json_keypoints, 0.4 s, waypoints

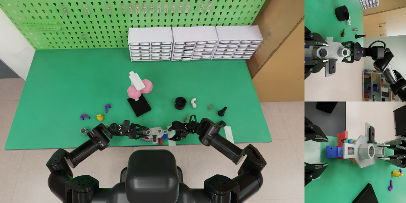R 382 -119 54, -1 67 -74, 100 2 1, 49. L 377 28 123, 2 -96 -28, -100 -2 0, 28. Camera 28 -7 1248, 45 0 -89, 0 -100 0
{"right": {"points": [383.6, -199.3, 142.5, 347.6, -119.5, 53.5, 416.8, -117.8, 53.9]}, "left": {"points": [374.1, 143.2, 156.4, 352.7, 27.5, 123.0, 400.6, 28.5, 123.1]}}

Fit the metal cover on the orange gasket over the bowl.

{"right": {"points": [382.5, -179.5, 121.8, 345.9, -99.8, 32.7, 416.0, -98.0, 33.0]}, "left": {"points": [373.6, 147.2, 147.1, 358.9, 31.5, 113.9, 393.6, 32.3, 114.0]}}
